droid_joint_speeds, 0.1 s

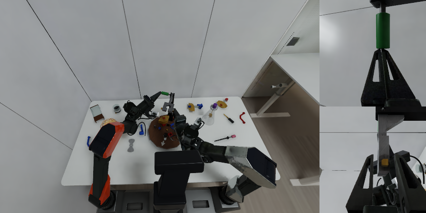R joints 59 95 -55 -42 -46 88, 323 -52 273, 98 21 -1, -1 0 -100, 25. L joints -27 122 -71 -71 -26 95, 456 19 272, 55 -77 31, 36 -12 -93, 0. Camera -75 21 831, 62 0 -79, -3 -100 -2

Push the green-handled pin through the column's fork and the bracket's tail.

[0.00, 0.00, 0.00, 0.00, 0.00, 0.00, 0.72, 0.14, -0.03, 0.06, -0.05, -0.12, -0.06, 1.00]
